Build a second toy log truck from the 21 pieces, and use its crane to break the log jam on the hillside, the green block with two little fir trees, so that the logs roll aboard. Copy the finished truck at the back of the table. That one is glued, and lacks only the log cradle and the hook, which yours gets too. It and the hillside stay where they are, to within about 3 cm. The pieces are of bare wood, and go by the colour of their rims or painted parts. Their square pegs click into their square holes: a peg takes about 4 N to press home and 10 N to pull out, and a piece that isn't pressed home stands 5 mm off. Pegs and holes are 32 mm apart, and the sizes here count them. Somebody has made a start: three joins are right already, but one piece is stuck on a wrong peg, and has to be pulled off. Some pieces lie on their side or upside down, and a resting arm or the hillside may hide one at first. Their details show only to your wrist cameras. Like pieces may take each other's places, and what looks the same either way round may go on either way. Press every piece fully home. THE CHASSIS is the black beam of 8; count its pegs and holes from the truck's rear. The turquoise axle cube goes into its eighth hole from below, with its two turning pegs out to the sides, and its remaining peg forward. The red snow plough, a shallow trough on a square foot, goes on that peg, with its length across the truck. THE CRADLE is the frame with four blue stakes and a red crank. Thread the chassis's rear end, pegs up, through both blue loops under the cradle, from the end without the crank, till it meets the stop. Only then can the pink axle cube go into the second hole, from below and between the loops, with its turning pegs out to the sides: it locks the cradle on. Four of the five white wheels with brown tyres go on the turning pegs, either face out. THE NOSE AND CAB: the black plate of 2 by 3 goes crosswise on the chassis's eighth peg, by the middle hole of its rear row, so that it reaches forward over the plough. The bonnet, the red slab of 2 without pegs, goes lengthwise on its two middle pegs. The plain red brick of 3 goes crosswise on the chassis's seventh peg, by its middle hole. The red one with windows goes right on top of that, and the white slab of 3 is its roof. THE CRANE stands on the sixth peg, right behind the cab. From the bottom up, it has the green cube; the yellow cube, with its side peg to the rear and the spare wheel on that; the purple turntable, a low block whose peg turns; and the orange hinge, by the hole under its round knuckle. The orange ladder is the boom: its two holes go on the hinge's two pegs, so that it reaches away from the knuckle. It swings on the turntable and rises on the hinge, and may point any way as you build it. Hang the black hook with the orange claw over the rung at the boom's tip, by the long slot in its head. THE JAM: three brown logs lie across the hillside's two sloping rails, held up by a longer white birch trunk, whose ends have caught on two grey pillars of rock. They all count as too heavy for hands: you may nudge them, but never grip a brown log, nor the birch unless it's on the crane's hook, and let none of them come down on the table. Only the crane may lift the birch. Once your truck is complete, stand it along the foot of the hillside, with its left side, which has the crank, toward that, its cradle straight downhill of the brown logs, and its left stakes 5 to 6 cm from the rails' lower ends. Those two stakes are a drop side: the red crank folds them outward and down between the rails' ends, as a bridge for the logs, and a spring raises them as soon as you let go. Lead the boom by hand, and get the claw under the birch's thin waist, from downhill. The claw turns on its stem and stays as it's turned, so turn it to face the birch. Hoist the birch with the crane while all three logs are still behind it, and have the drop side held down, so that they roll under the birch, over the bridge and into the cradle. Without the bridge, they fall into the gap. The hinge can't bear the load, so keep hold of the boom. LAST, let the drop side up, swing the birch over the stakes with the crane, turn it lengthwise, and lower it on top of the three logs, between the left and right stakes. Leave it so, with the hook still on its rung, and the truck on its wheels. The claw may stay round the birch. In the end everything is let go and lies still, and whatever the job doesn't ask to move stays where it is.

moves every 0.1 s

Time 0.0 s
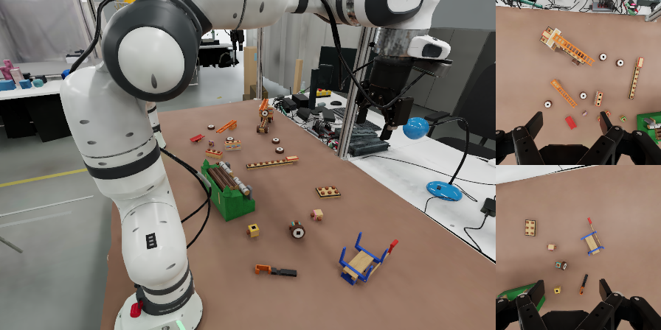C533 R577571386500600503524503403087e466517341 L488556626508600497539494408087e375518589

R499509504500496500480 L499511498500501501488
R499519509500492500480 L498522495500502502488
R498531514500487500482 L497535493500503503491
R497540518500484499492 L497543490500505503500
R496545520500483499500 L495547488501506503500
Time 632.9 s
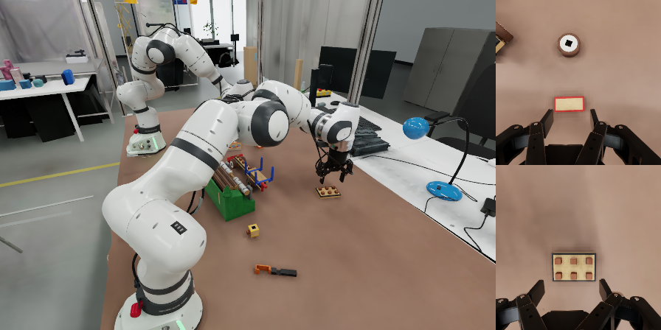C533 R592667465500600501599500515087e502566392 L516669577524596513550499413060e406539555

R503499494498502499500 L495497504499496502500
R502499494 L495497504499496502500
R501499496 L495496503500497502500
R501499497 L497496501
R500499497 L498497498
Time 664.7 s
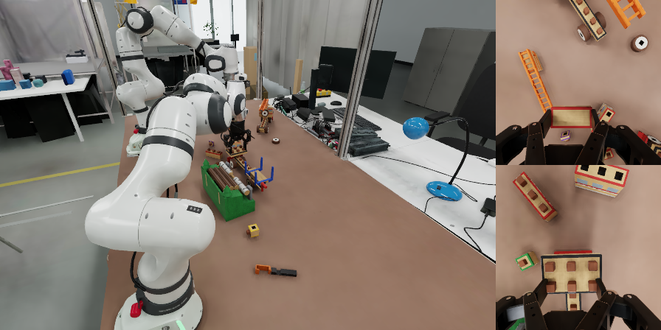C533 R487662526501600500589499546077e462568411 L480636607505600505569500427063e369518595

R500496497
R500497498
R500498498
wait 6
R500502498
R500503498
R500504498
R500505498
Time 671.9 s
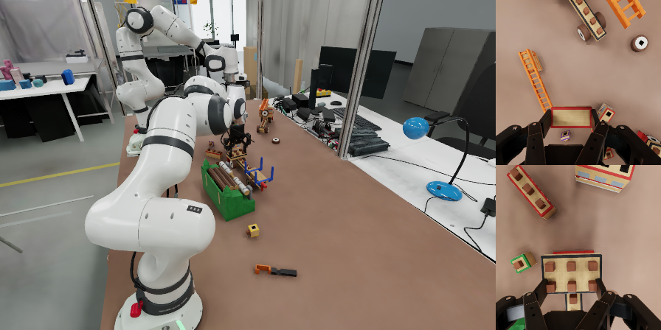C533 R487666526501600500589500546077e462569412 L480636607505600505569500427063e369518595

R501512496499500501490
R501512495
R501512495
R501512495
R501512495
R501512495
R501512495
R501512495
R501512495
R501512495
R501512495
R501512495
R501512495
R501512495
R501512495
R501512495
R501506498498500501514
R500500501498500501511
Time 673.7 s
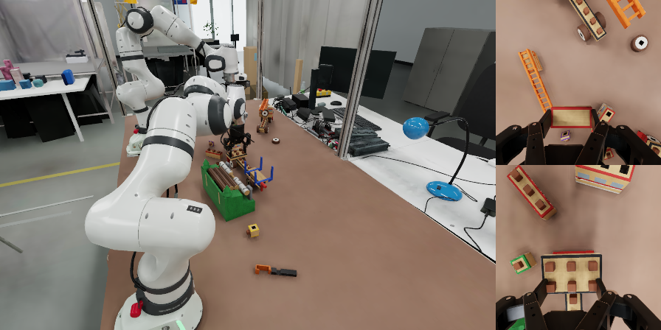C533 R487666526501600500589499546079e462569412 L480636607505600505569500427063e369518595

R500500501498500501511
R501500500498500501505
R501493500
R501486499
R501480499
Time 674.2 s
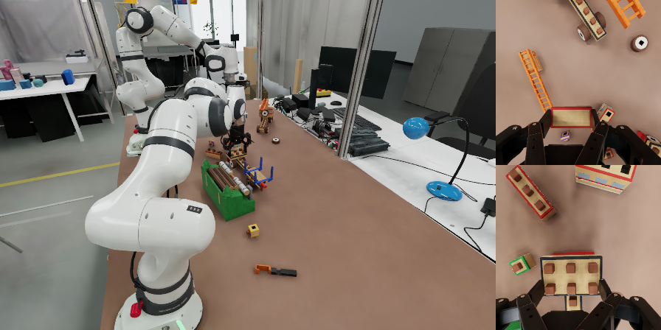C533 R487667527500600500589500546087e462571412 L480636607505600505569500427063e369518595

R501475498
R501467498
R501460496
R501457495
R501457494
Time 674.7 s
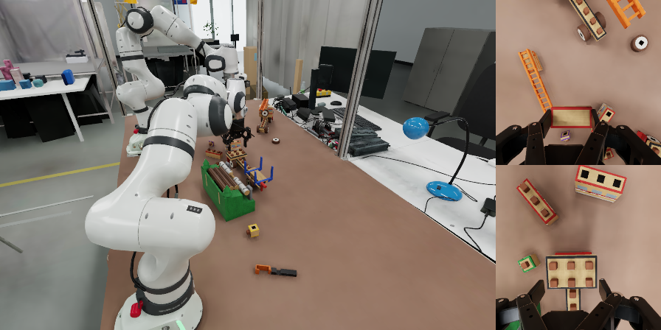C533 R486658528500600500588500547087e462570412 L480636607505600505569500427063e369518595

R501467493
R502477492
R502486492
R502490492
R502491492
R502491492
R502490493
R502490493
R502490493
R502490493
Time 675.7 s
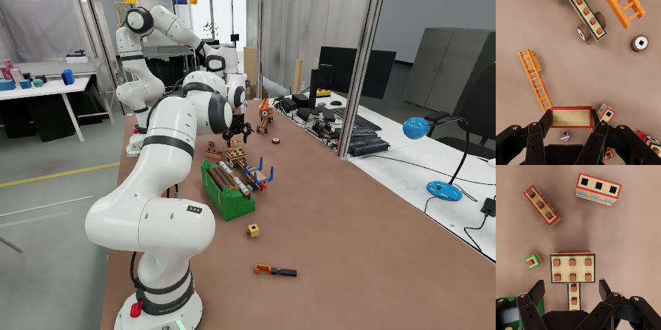C533 R486654528499600500588500547087e463568411 L480636607505600505569500427063e369518595

R502490493
R502491494
R502492494
R502492494
R502492494
R502492494
R501492494
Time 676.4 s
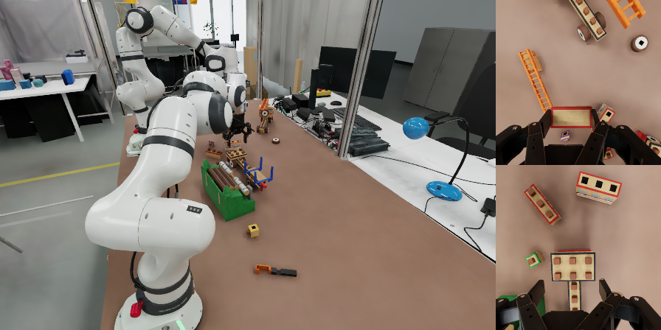C533 R487653528499600500588501547087e463568411 L480636607505600505569500427063e369518595

R501492495
R501494496
R501497497
R501498497
R501499497
R501499497
R501499498
R501499498
R501499498
R501499498
R501499498
R501499498
R501499498
R503497487500502499500 L499503489500502499490
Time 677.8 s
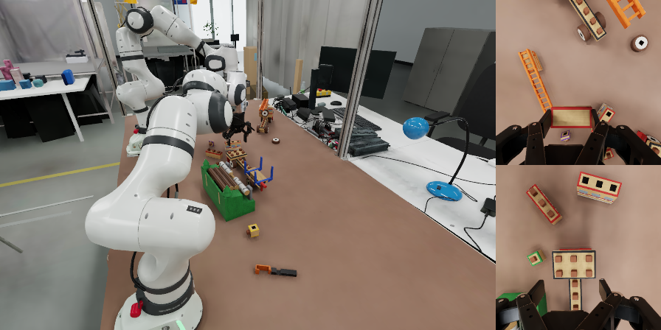C533 R487652527499600499589501547087e463566410 L480636607505600505569500427063e369518595

R505494476 L499505477501503498490
R507492462500504499500 L499508463502504497490
R508489451500504499500 L499510453502505497490
R508488443500504498500 L499511449502506496490
R505490452500503498500 L499508462501504497490
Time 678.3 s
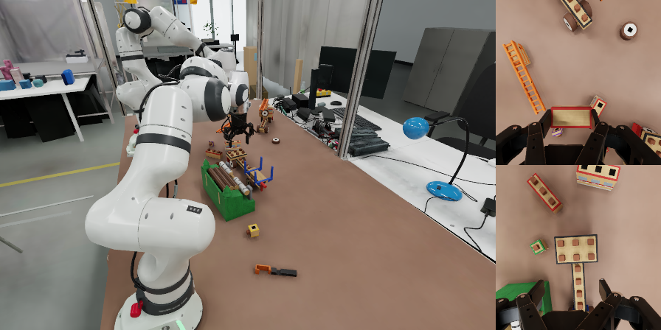C533 R489649517498600499590502543087e462554404 L479639594507600507565500424063e369517594

R504491449500503498500 L499508464502504497490
R504492448501503498500 L499508463502504497490
R505492444501504497500 L499510457502505496490
R504493454501503497500 L499508465502504497490
R504492453501503497500 L499510464502504497490
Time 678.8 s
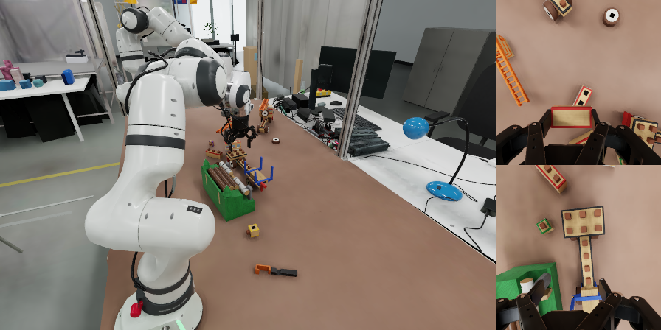C533 R491647502498600498592503540087e461541394 L478642580511599508561499421063e369517592

R505491452501503497500 L500511463502505497490
R507490448502504497500 L500513457503505496490
R505492458502504498500 L501512467503504497490
R505490457502504498500 L501513465503504497490
R505490455502504498500 L502514464503504497490
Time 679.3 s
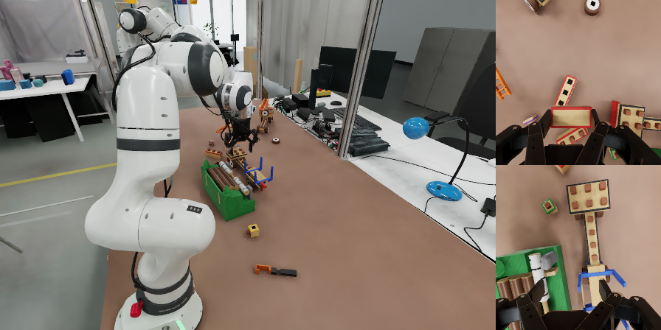C533 R493644488497600497593503537087e461531383 L477644566515599508556498417063e370517588

R507489451502505497500 L502515458504505497490
R506491461502504497500 L502513467503504498490
R506490460503504497500 L503514465504504498490
R506490458503504497500 L504515464504504497490
R507489453503505497500 L504515458504504496490
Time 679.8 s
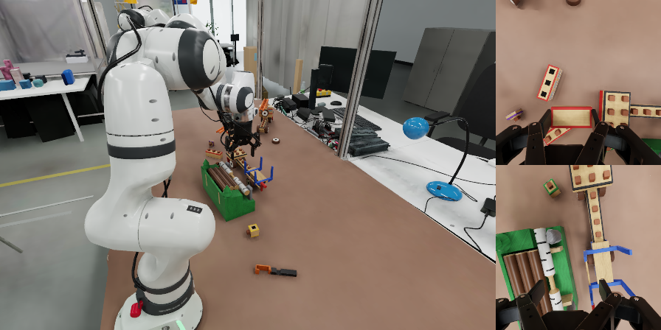C533 R495642473498600497594503534087e460524372 L476647552518598509551499414063e373517583

R506490462503504498500 L505513466503504497490
R506489462503504498500 L505512472503503498490
R507490464503504498500 L507510480503502498490
R508491465503504498500 L508508483503501498490
R508491468503504498500 L508507484503501498490
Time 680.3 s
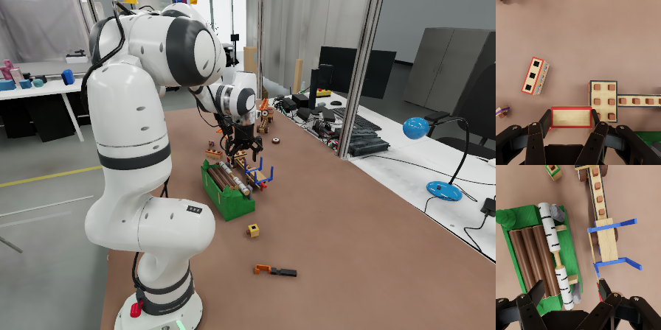C533 R496639460498600496595503531087e460520361 L475650542520597510548499412063e375518578

R507492474503504498500 L508506486502501498490
R506492479503504497500 L508506488
R506493483503503497500 L508506490502501499490
R506494487503503497500 L507506492
R506495489503503498500 L507505492
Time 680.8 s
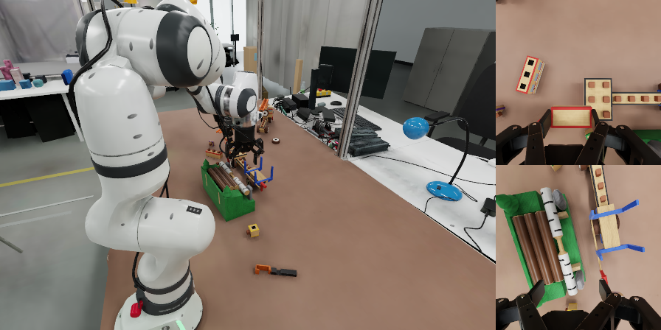C533 R497637452498600496596503529087e460518353 L475651539521597510547499412063e376518576

R507495490503503498500 L506505492
R507495491503502497500 L506505492502501499490
R508495491503502497500 L506506492
R507496495503502497500 L506506493
R506496497503502498500 L506505494
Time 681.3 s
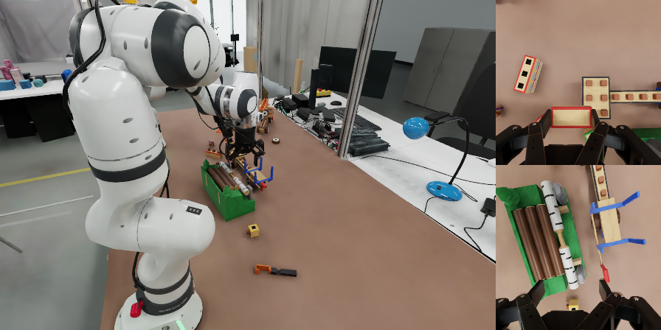C533 R497637449498600496596503528087e460517350 L475651538521597510546499411063e376518575

R506497500503502498500 L507505495
R506497501503502498500 L507504496
R506497502503502497500 L507504496
R506497502503502497500 L506504496
R506497502503502497500 L506505497
R506497502503502498500 L506505497
R506497502503502498500 L506505497
R505497501503502498500 L506505497
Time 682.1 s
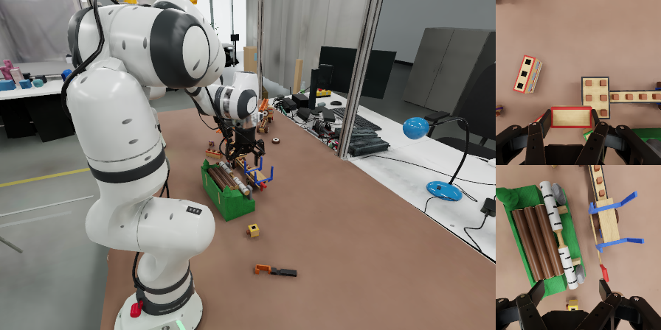C533 R497637448498600498596502528087e460517349 L475651538521597511546499411063e376519575

R505497500502501498500 L506504496
R504498500 L506504497
R504498500 L505503497
R504498501 L504502498
R504498501 L503501499
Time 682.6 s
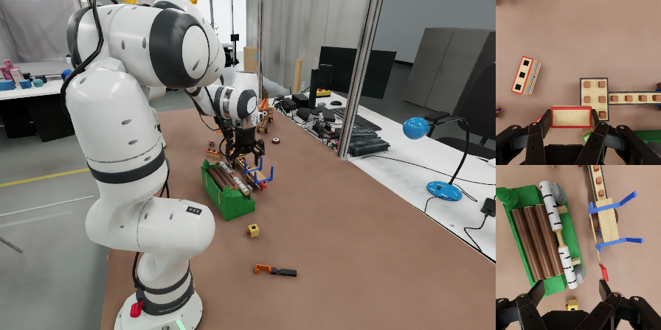C533 R498637448499600498596502528087e460517349 L476652537522597511546500411063e377519573

R504498501 L502501499
R504498501 L502501499
R504498501
R503498501
R502498500
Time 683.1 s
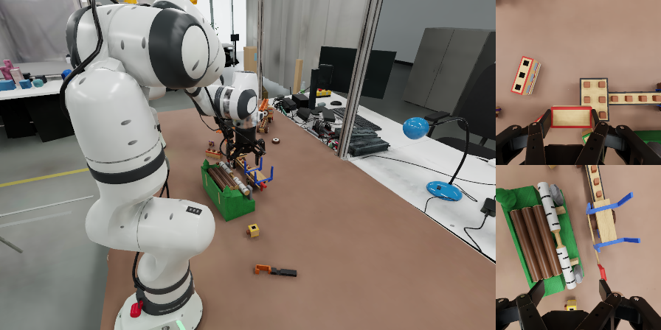C533 R498636449500600499596500527087e460517349 L476652537522597511546500411063e378519573

hold
hold
hold
hold
hold
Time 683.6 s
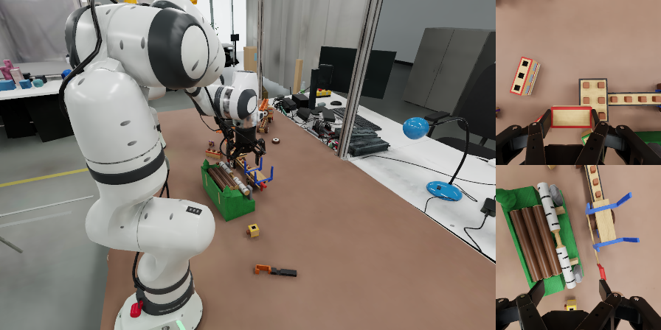C533 R498636448500600499596500527087e460517348 L477652537522597512546500411063e378519572

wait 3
L505503496
L511506492
L517510487
L519513485
L518513485
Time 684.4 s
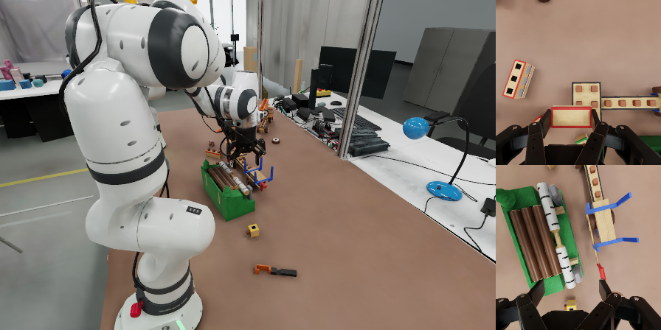C533 R499636448500600499596500527087e460517348 L481654534523596512546500411063e381521568

L516513488
L514511491500500501490
L512508493
L509505496
L507504496
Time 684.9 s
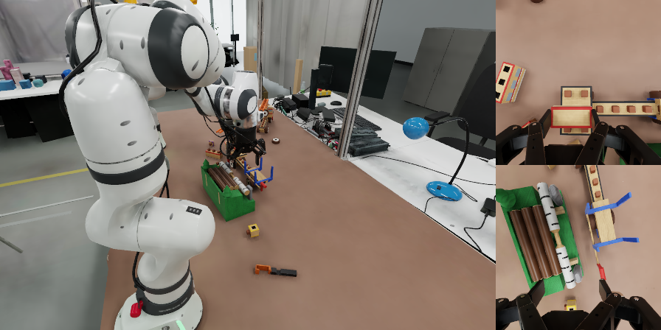C533 R499636448500600499596500527087e460517348 L485657530524596514547501412063e385523562

L506503497
L504505498
L503506499
L501506500
L501506500
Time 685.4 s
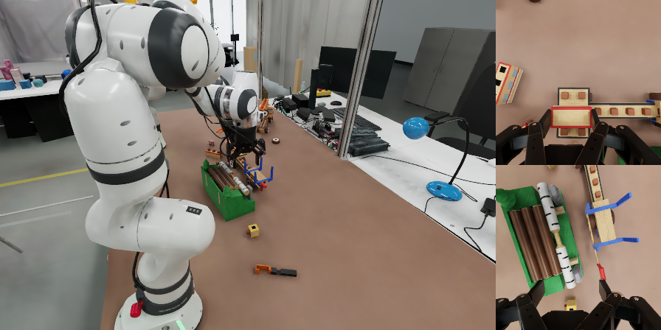C533 R499636448500600499596500527087e460517348 L486659530524596514547502412063e386524560

L501505500
L501504500
L501503500
hold
hold
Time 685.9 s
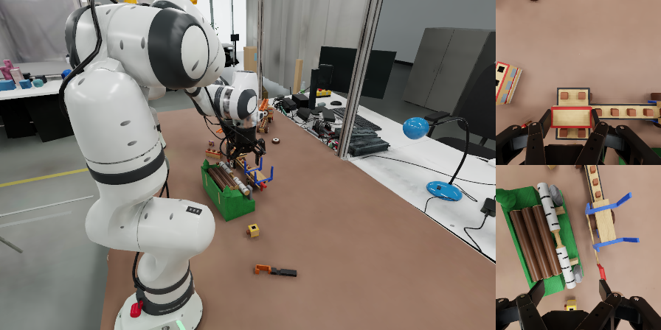C533 R498636449500600499596500527087e460517348 L486660530524596514547502412063e387525560

hold
hold
hold
hold
hold
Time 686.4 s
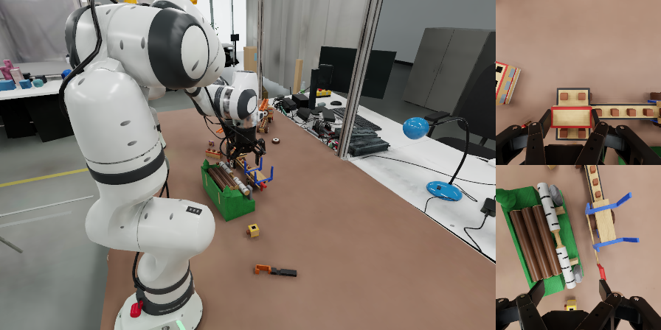C533 R498636449500600499596500527087e460517348 L486660530522597513547501411063e387525560

hold
hold
L499500500
L499500501
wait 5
L499501501
hold
hold
hold
hold
L499501501
L499502501
L499503501
L499504501
L499504501
L499504501
L499504501
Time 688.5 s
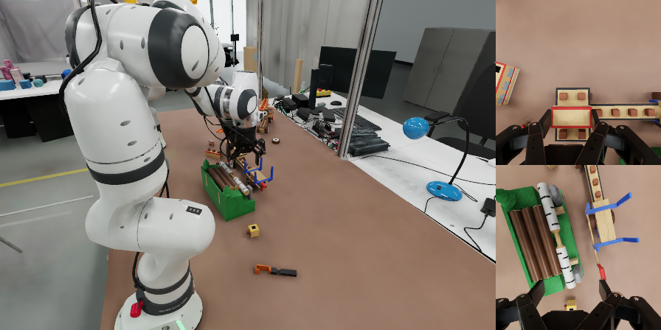C533 R498636449500600499596500527087e460517348 L486661530523597513546501411063e388525559

L499504501
L498505501
L498506501
L497506501
L497506501
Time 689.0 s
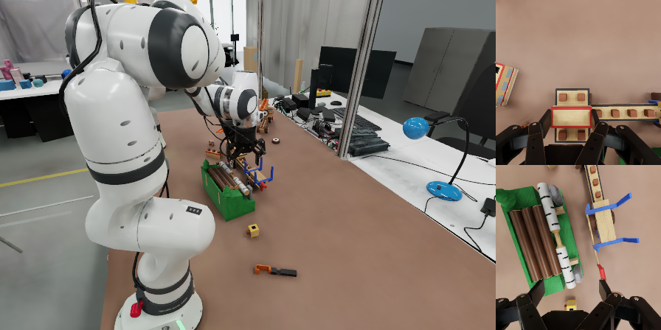C533 R498636449500600499596500527087e460517348 L487661530523597512546500411063e388525559

L497506501
L497506501
L497506501
L497506501
L496506501
L496506502
L496506502
L496506502
L496506502
L496506502
L496506502
L496502502
L497497501
L497494501
L497491501
L497489501
L497488501
L497488501
L497488501
L497488501
L497488501
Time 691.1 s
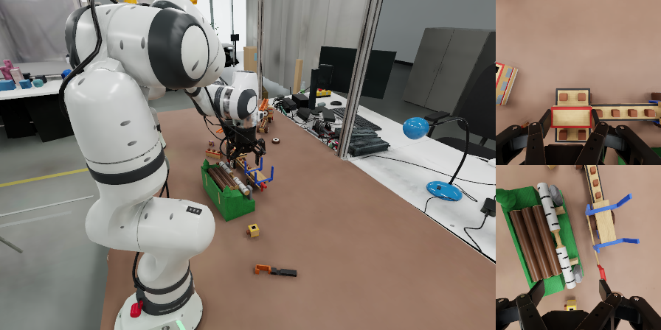C533 R498636449500600499596500527087e460517348 L487661530523597512546500411063e388525559

L497488501
L499489500
L500491499
L500495499
L501497500
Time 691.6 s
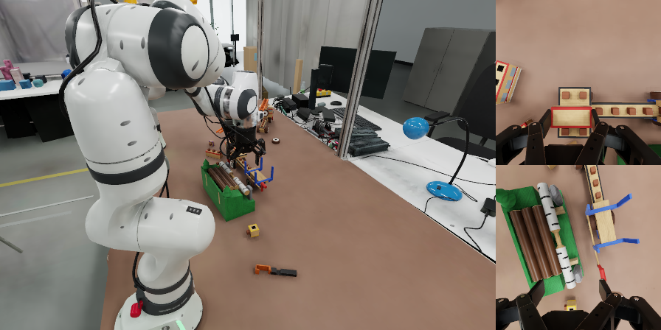C533 R498636449500600499596500527087e460517348 L486659530522597512547500412063e386524561

L501497500
L501497500
L501497500
L501497500
L501497500
L501497500
L501498500
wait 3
L500501500
L500503500
L500504500
L500505500
L500506500
L500507500
L500507500
L500507500
L500507501
L500507501
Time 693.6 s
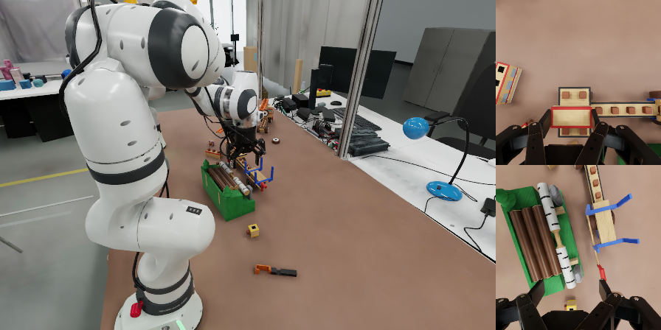C533 R498636449500600499596500527087e460517348 L486658530522597512546501411063e386524561

L500506501
L501505500
L501505500
L501505500
L501505500
L501505500
L501505500
L501504500
L502503499
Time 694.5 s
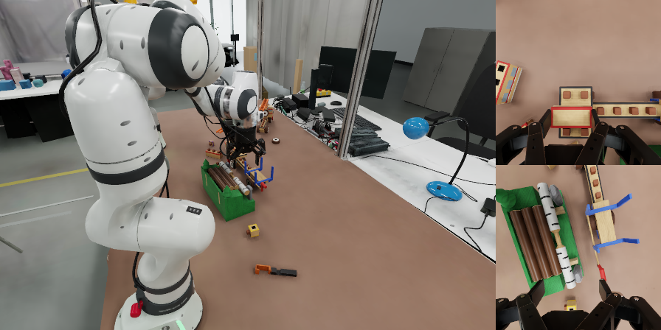C533 R498636449500600499596500527087e460517348 L486660530522597513546502411063e387525560

L502501499
L502500498
L503500498
L503500498
L503500499
L503500499
L503500499
L503500499
L503500499
L503500499
L502501499
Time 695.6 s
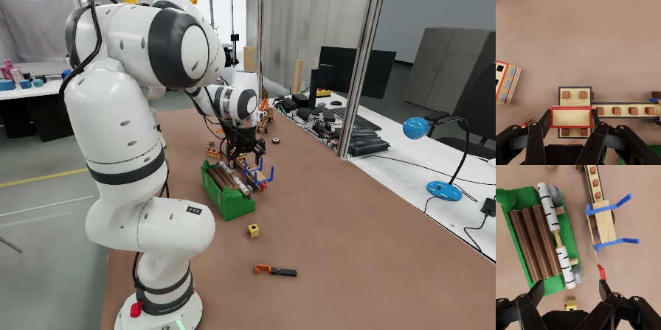C533 R498636449500600499596500527087e460517348 L486660530522597513546501411063e387525560

hold
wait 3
L500501501
L500502500
L500503500
L499504500
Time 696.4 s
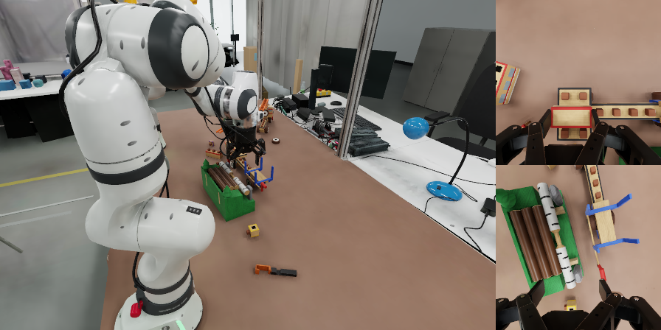C533 R498636449500600499596500527087e460517348 L486661530523597513546501411063e387525560

L499504500
L499504500
L499504499
L499504499
L499506500
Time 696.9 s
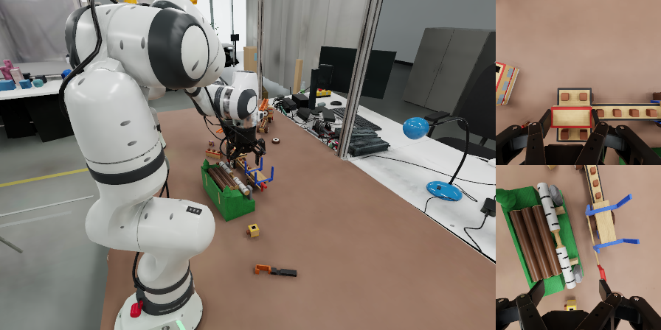C533 R498636449500600499596500527087e460517348 L487661530523597513546501411063e388525559

L498507500
L498507500
L497507500
L497507500
L497507500
L497507501
L497507501
L497507501
L497507501
L497507501
L497507501
L497507501
L497507501
L497507501
L497502501
L497498500
L497495500
L497492500
L497490500
L497488501
L497488501
L497488501
L497488501
L497488501
L497489500
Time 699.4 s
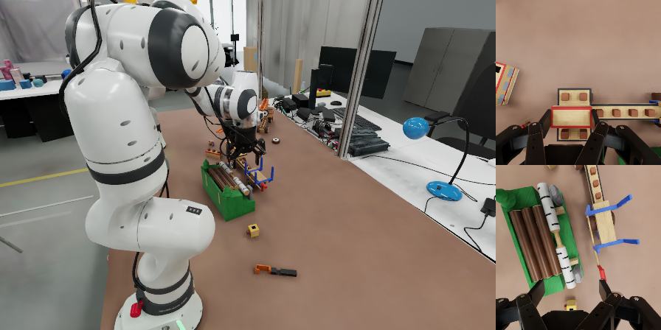C533 R498636449500600499596500527087e460517348 L487660530523597512547500412063e387525560

L498491500
L499494500
L499498500
hold
L499502500
L499503500
L499504500
L499505500
L499506500
L499507500
L499507501
L500507501
L500506501
L500506501
L500506501
L500506501
L500506500
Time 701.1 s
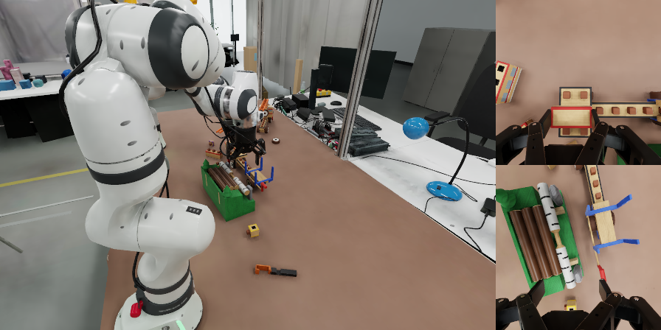C533 R498636449500600499596500527087e460517348 L486659530522597512547500412063e386524561

L501506500
L501505500
L502503499
L502502499
L502502499
L502502499
L502502499
L502502499
L502502499
L502502499
L503501499
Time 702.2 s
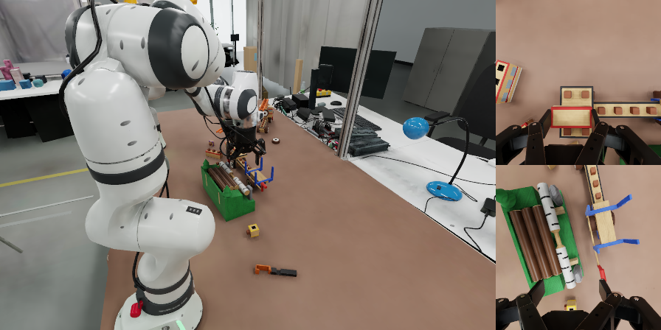C533 R498636449500600499596500527087e460517348 L485660530522597513547501412063e387525561

L503501499
L503500498
L503500498
L503500498
L503500498
L503500499
L503500499
L502500499
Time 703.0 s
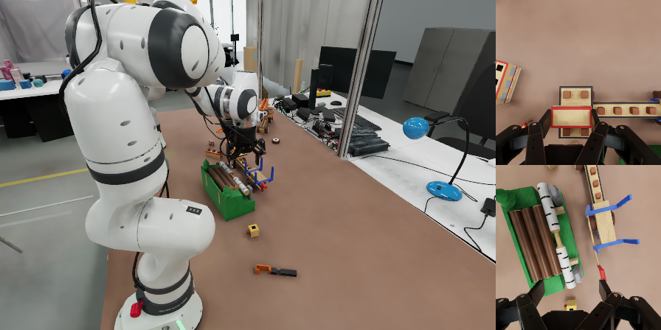C533 R498636449500600499596500527087e460517348 L486660530522597513546501411063e387525560

L502500500
L502500500
L502500500
hold
L502499500
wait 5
L502500500
hold
hold
hold
hold
L500502500
L500503500
L500503500
L500504500
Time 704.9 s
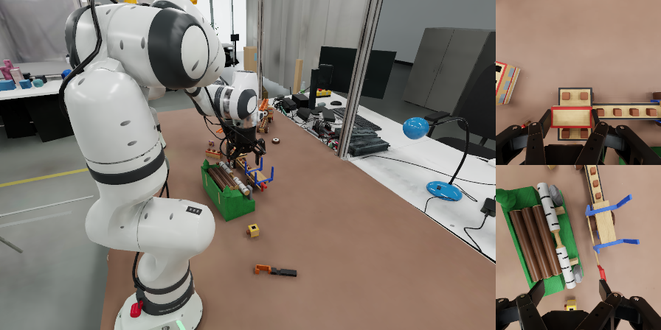C533 R498636449500600499596500527087e460517348 L486661530522597513546501411063e387525560

L500503500
L500503500
L500504499
L499504499
L499506499
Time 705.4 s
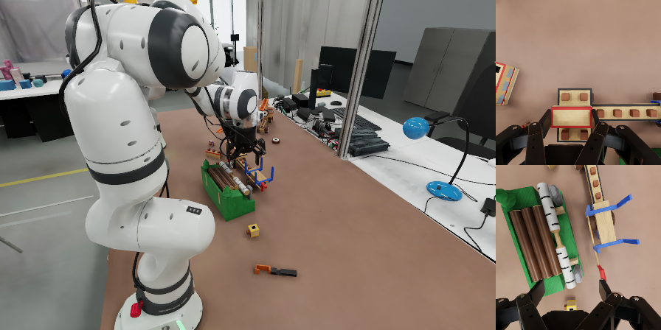C533 R498636449500600499596500527087e460517348 L487661530523597513546501411063e388525560

L498507500
L498507500
L498507500
L497507500
L497507501
L497507501
L497507501
L497507501
L497507501
L497507501
L497507501
L497507501
L497507502
L497507502
L497503502
L496500502
L496496502
L496492502
L496488501
L496484501
L496484501
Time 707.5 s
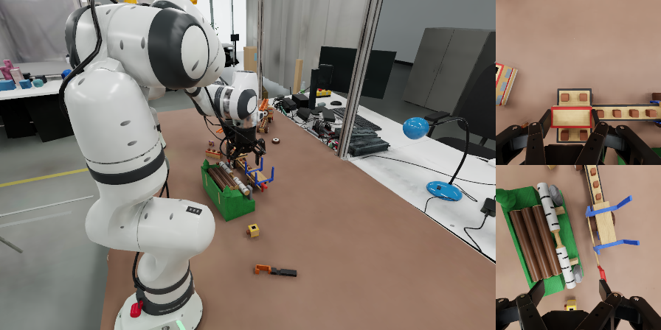C533 R498636449500600499596500527087e460517348 L487661529523596512546500411063e388525559

L496484501
L496485501
L496485501
L496487501
L496489501
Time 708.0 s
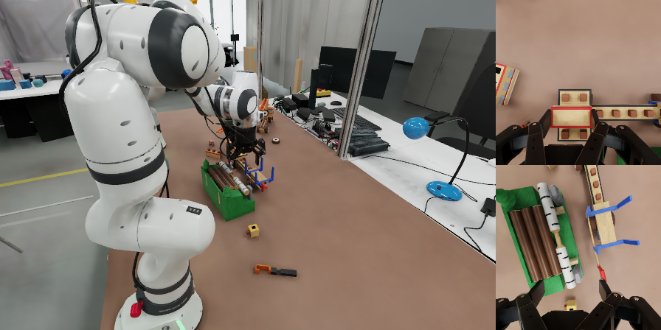C533 R498636449500600499596500527087e460517348 L487660530523597512547500412063e387525560

L496490501
L496491501
L496491501
L496491501
L496491501
L496491501
L496491500
L497493500
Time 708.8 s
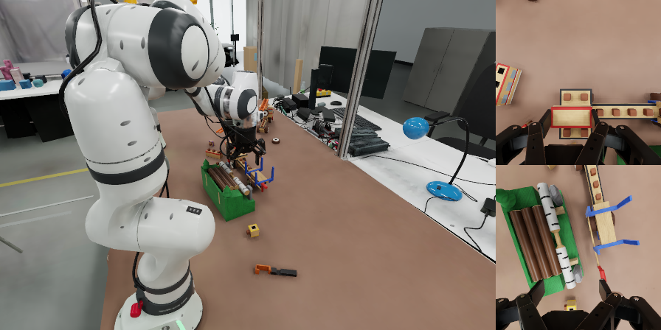C533 R498636449500600499596500527087e460517348 L487658530523597513546501411063e387524561

L497497499
L497500500
L497501500
L497502500
L497502500
L497502499
L497502499
L497502500
L497502500
L497502500
L497502500
L492498497
L488496495
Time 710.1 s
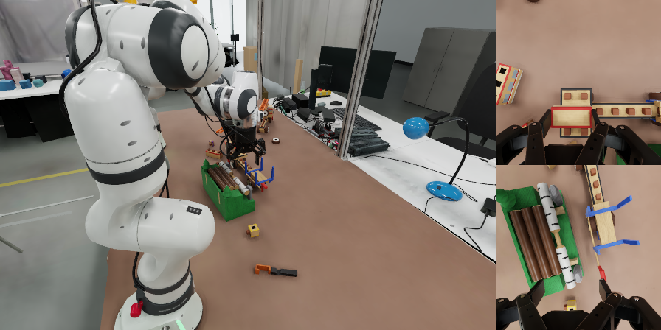C533 R498636449500600499596500527087e460517348 L486657530523597513547501411063e386524562

L487495494
L484492493
L482490493
L483490494
L484492495
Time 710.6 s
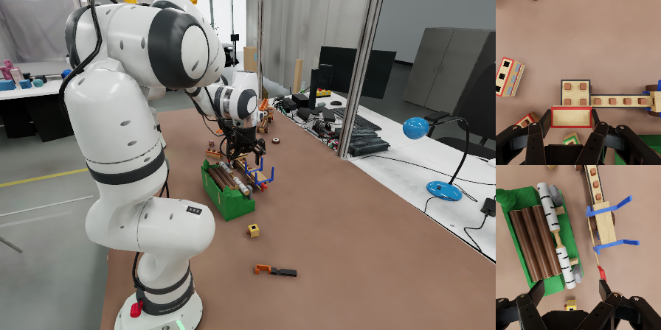C533 R498636449500600499596500527087e460517348 L482654527523597513547501411063e383522564

L488494497
L491497498
L494499499
L496500500
L496501500
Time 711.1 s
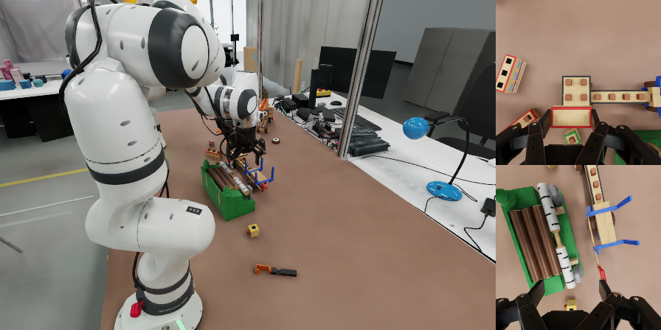C533 R498636449500600499596500527087e460517348 L480653526522597513547501412063e382521565

L497501500
L497500500
L497500499
L497500499
L497500499
L497500500
L497500500
L497500500
L498500499
L498500499
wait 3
L503503501
L508506503
L513510504500500501490
L517513505
L519514505
L521514502
L521513500
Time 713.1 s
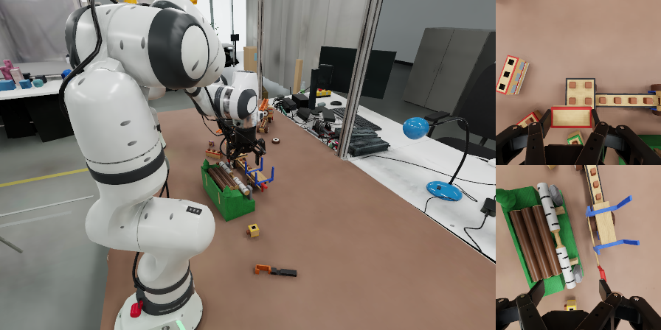C533 R498636449500600499596500527087e460517348 L481655529521597514547503412063e383522565

L520512498
L519511496
L518510496
L516511495
L514512495
